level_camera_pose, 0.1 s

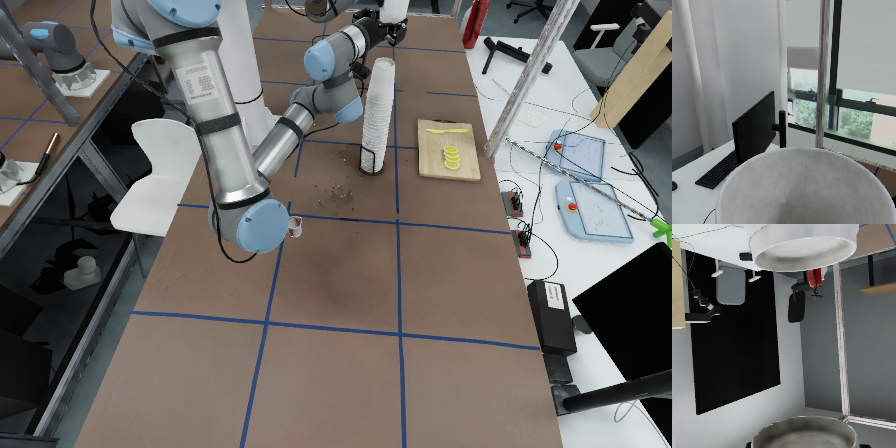R 166 444 990, 64 1 77, -76 -9 64, 70. L 161 397 976, 47 36 -81, -87 2 -50, 82. Camera 1010, 2 82 57, 100 -2 0
R542611497564501577424491564070 L540599494547536419413502450082

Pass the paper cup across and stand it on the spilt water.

L540598494547536419413502450081
